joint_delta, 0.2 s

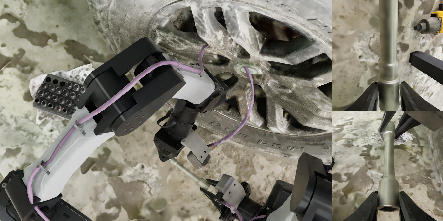R joints 8 151 37 54 -67 -59, 249 -38 220, 6 94 -34, 100 -6 1, 21. L joints -22 141 83 -59 10 71, 262 90 237, -49 2 -87, -87 2 49, 23. Camera 68 -33 1138, 30 19 -93, 54 -84 0

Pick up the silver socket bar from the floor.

R500500500500500500479 L500497497505499500522
